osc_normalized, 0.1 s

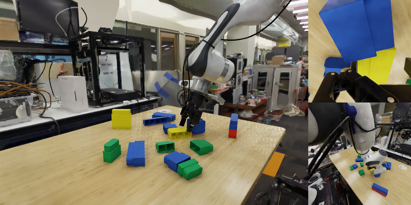R 615 -39 39, 12 32 -94, -91 41 3, 78. Camera 106 499 316, 79 -58 -21, -59 -81 -1

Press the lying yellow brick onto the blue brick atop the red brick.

[-0.002, 0.003, -0.006, 0.000, 0.000, 0.000, -0.80]
